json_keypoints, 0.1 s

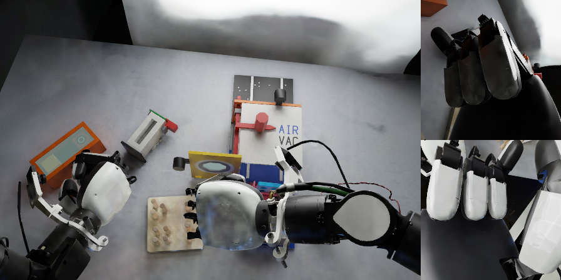R 303 13 143, -17 -1 -99, 12 -99 -1, 16, tips 47 92 66, 49 50 70, 28 75 5, 41 72 -10, 52 72 -28. L 331 308 69, 28 41 -87, 82 -57 0, 40, tips 35 -104 74, 36 -37 77, 22 -73 10, 36 -72 -4, 50 -71 -18. Camera 163 20 731, 40 9 -91, 21 -98 0
{"right": {"points": [323.6, 15.1, 260.8, 300.8, 31.0, 142.7, 305.2, -4.4, 142.5], "thumb": [46.7, 92.2, 65.9], "index": [49.4, 50.3, 70.3], "middle": [28.0, 74.7, 4.9], "ring": [41.3, 72.3, -9.6], "little": [52.3, 71.8, -27.6]}, "left": {"points": [297.8, 258.5, 173.0, 356.0, 291.0, 68.9, 306.9, 324.9, 69.1], "thumb": [34.8, -103.7, 74.4], "index": [36.3, -37.4, 76.8], "middle": [21.5, -72.9, 10.3], "ring": [35.7, -72.0, -3.6], "little": [50.5, -70.6, -17.6]}}

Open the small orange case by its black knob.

{"right": {"points": [323.4, 14.9, 260.8, 300.4, 33.6, 142.7, 305.5, -6.9, 142.4], "thumb": [46.7, 91.7, 65.8]}, "left": {"points": [303.5, 264.7, 166.6, 363.9, 295.9, 62.4, 309.9, 332.9, 62.7], "thumb": [34.9, -103.0, 74.3], "index": [36.3, -37.6, 76.7]}}
